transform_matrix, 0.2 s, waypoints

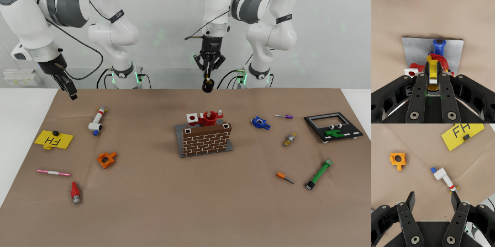R 480 -463 296, -1 -1 -100, -70 -72 1, 66. L 329 55 254, 24 -7 -97, -16 98 -12, 14. Camera 1058 -40 876, -60 1 -80, 0 100 1
right matrix: 0.718 -0.696 -0.005 0.480 -0.696 -0.717 -0.013 -0.463 0.005 0.013 -1.000 0.296; gripper: 0.066
left matrix: -0.956 -0.163 0.243 0.329 -0.186 0.980 -0.074 0.055 -0.226 -0.116 -0.967 0.254; gripper: 0.014

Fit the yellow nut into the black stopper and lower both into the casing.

right matrix: 0.719 -0.695 -0.004 0.480 -0.695 -0.718 -0.014 -0.463 0.007 0.013 -1.000 0.296
left matrix: -0.960 -0.156 0.232 0.407 -0.156 0.988 0.017 0.063 -0.232 -0.020 -0.973 0.228; gripper: 0.000
